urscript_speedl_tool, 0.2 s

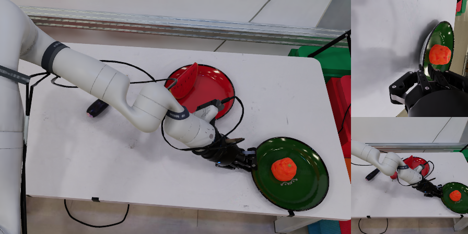R 225 756 277, 72 69 -8, 68 -73 -8, 20. Camera 796, 1 86 51, 100 -1 0

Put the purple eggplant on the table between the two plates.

speedl(in_tool([0.009, 0.007, -0.165, 0.01, 0.01, 0.01]), a=5)
rq_move(183)
